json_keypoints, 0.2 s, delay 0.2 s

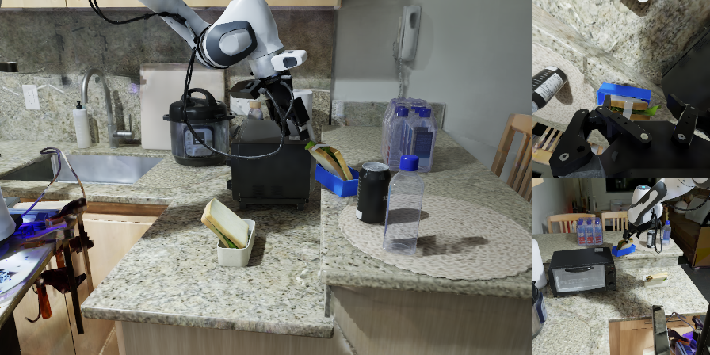R 715 112 255, 34 -2 -94, -32 94 -13, 86. Camera 516 -901 512, 12 94 -33, 99 -12 0
{"arm": {"points": [674.6, 114.6, 367.9, 732.0, 62.9, 262.0, 698.5, 162.0, 248.0]}}

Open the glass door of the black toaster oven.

{"arm": {"points": [631.1, 168.9, 384.9, 695.3, 116.0, 283.6, 656.1, 212.0, 263.6]}}
